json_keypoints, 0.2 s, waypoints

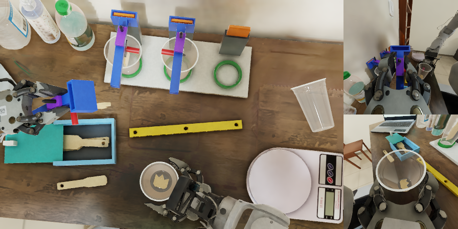R 233 30 63, 30 91 -29, 94 -34 -10, 100. L 345 205 270, 31 -93 17, -95 -32 1, 19. Camera 227 -1 1007, 16 2 -99, 14 -99 0
{"right": {"points": [197.3, -79.3, 97.8, 176.7, 49.9, 68.5, 288.9, 9.8, 57.0]}, "left": {"points": [307.6, 317.5, 249.0, 326.5, 199.1, 269.9, 363.8, 211.6, 269.7]}}

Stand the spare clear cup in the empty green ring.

{"right": {"points": [189.3, -104.3, 109.6, 168.0, 25.0, 80.5, 280.7, -14.8, 68.9]}, "left": {"points": [307.2, 317.5, 249.4, 335.2, 202.2, 269.7, 354.2, 208.5, 269.6]}}
